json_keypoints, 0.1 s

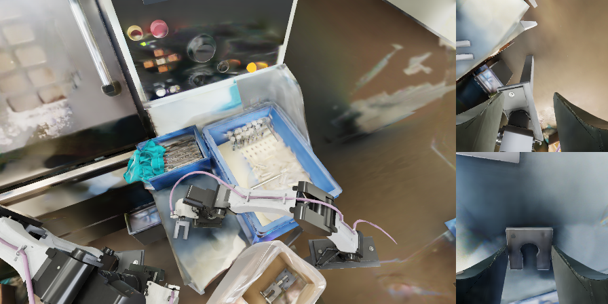R 135 52 116, 1 33 -94, 100 -2 0, 48. L -86 203 346, -9 -44 -89, -97 23 -2, 53. Camera -96 4 1068, 46 -2 -89, -6 -100 0
{"right": {"points": [133.3, 12.1, 229.4, 100.8, 52.8, 116.1, 168.3, 51.3, 116.3]}, "left": {"points": [-75.8, 255.0, 453.5, -122.0, 211.1, 345.5, -50.8, 194.0, 346.9]}}

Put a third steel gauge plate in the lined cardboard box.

{"right": {"points": [132.1, 10.7, 226.1, 121.4, 49.3, 112.5, 144.2, 48.8, 112.4]}, "left": {"points": [-79.8, 251.5, 445.3, -127.5, 213.8, 335.5, -56.0, 195.0, 335.7]}}
